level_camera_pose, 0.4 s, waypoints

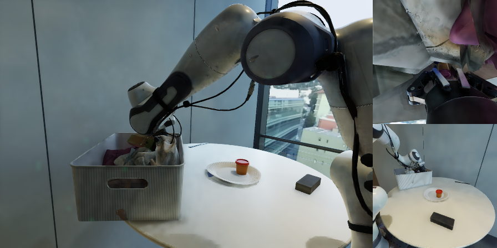R -69 285 762, 30 89 35, -76 0 65, 50. Camera 339, 0 16 99, 100 -3 0
R483571440530589535424500565050

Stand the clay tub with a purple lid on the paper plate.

R484571441529589535424499565050
